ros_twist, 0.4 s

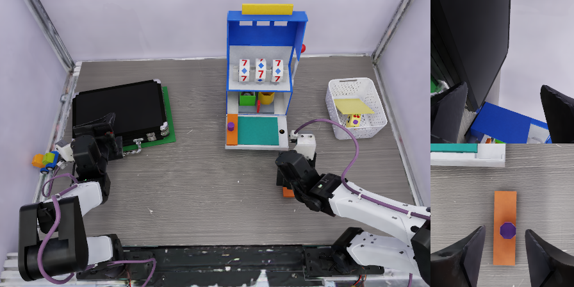R 243 -188 71, 76 -3 -65, -5 -100 0, 45. L 367 329 130, 92 16 -36, 35 7 93, 84. Camera -168 15 970, 49 1 -87, -1 -100 -2

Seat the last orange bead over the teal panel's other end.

right_twist: {linear: {x: -0.002, y: 0.000, z: -0.002}, angular: {x: 0.00, y: 0.02, z: 0.01}}
right_gripper: {position: 0.046}
left_twist: {linear: {x: -0.002, y: 0.000, z: -0.002}, angular: {x: 0.00, y: 0.00, z: 0.00}}
left_gripper: {position: 0.085}
